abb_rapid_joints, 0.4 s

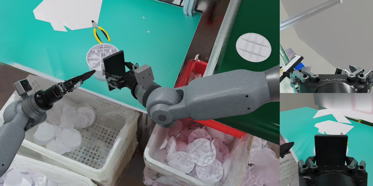R joints -144 -54 91 110 108 13 45, 604 0 136, 82 33 -46, 33 -94 -8, 76. L joints 9 -49 38 -60 -104 27 80, 536 82 234, 7 -89 45, -60 32 73, 100. Camera 109 27 865, 46 -11 -88, -23 -97 0
T_ROB_R: MoveAbsJ [-144.5,-54.3,90.6,110.0,107.8,12.6,45.0], vmax, fine, tool0;
T_ROB_R: g_MoveTo 76.0;
T_ROB_L: MoveAbsJ [9.5,-48.8,38.3,-60.3,-103.7,26.8,79.9], vmax, fine, tool0;
T_ROB_L: g_MoveTo 99.9;

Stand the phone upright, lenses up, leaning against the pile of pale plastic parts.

T_ROB_R: MoveAbsJ [-145.1,-59.0,90.1,108.2,107.5,12.4,51.2], vmax, fine, tool0;
T_ROB_R: g_MoveTo 54.6;
T_ROB_L: MoveAbsJ [9.4,-48.8,38.7,-60.2,-104.0,26.6,79.9], vmax, fine, tool0;
T_ROB_L: g_MoveTo 100.7;
